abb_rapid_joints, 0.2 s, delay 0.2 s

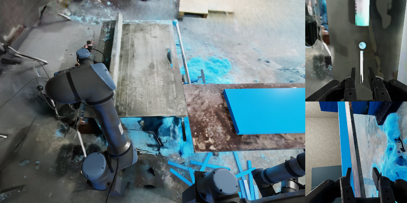R joints -164 -155 -123 81 136 77, 205 -800 679, 87 -44 -20, -18 9 -98, 40. L joints -59 -117 -100 -53 90 22, 587 501 728, 1 0 -100, 14 -99 0, 24. Camera -179 24 1732, 56 4 -83, 10 -99 2
T_ROB_R: MoveAbsJ [-164.1,-154.9,-122.7,80.7,135.7,77.0], vmax, fine, tool0;
T_ROB_R: g_MoveTo 40.3;
T_ROB_L: MoveAbsJ [-58.8,-116.5,-99.6,-53.3,90.0,22.2], vmax, fine, tool0;
T_ROB_L: g_MoveTo 23.7;

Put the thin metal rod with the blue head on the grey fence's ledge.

T_ROB_L: MoveAbsJ [-56.6,-105.1,-104.7,-51.5,86.3,24.2], vmax, fine, tool0;
T_ROB_L: g_MoveTo 23.8;
